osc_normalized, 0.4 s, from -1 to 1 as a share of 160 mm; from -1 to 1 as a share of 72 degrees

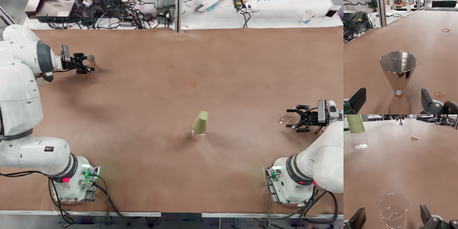R 277 -580 46, 24 83 -50, 96 -26 1, 85. L 639 543 57, 33 -85 -41, -93 -36 -1, 85. Camera -162 23 1024, 42 2 -91, 1 -100 -2

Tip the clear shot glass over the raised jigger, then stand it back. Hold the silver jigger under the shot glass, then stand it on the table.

[-0.083, -0.293, 0.328, 0.000, 0.000, 0.000, -0.99, -0.102, 0.284, 0.331, 0.001, 0.002, -0.002, -1.00]
